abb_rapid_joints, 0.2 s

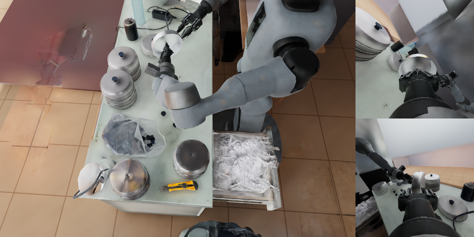R joints -114 38 56 128 51 -18 -31, 366 -192 215, 64 69 -33, 68 -71 -17, 43. L joints 156 62 -73 -93 -143 -4 37, 432 -157 184, 8 -98 -19, -46 -21 86, 5. Camera 315 693 1059, 3 -46 -89, -100 -7 0
T_ROB_R: MoveAbsJ [-113.5,38.0,55.8,128.4,51.0,-17.7,-31.3], vmax, fine, tool0;
T_ROB_R: g_MoveTo 43.4;
T_ROB_L: MoveAbsJ [156.2,61.9,-73.4,-93.0,-142.8,-4.2,37.4], vmax, fine, tool0;
T_ROB_L: g_MoveTo 5.3;

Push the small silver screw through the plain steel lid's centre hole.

T_ROB_R: MoveAbsJ [-113.5,38.0,55.8,128.4,51.0,-17.7,-31.2], vmax, fine, tool0;
T_ROB_R: g_MoveTo 0.0;
T_ROB_L: MoveAbsJ [155.1,63.8,-71.5,-92.4,-145.0,-5.0,38.7], vmax, fine, tool0;
T_ROB_L: g_MoveTo 0.0;
